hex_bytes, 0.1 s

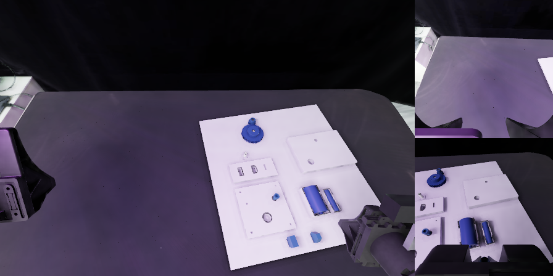R 286 437 75, 4 60 80, 100 0 -5, 9. L -258 277 97, -8 68 73, 100 2 9, 73. Camera 491, 1 84 55, 100 -1 0

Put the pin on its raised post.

87277D82E8417DD7CDFFF800800800800800800004
